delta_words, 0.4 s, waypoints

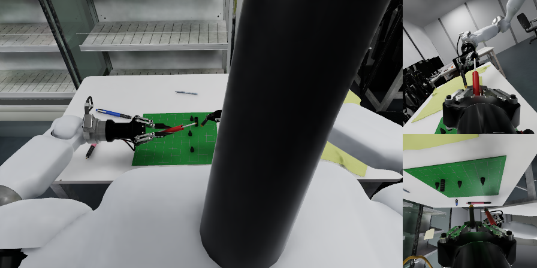R 8 548 610, -92 31 23, -23 4 -97, 10. L -109 565 571, 99 10 8, 3 45 -89, 15. Camera 688, -2 71 70, 100 3 0

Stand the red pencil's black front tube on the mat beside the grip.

R left 34 down 55 away 62 tipnear 7 ccw 5 tipright 25 close 10 L right 0 tipaway 0 close 15
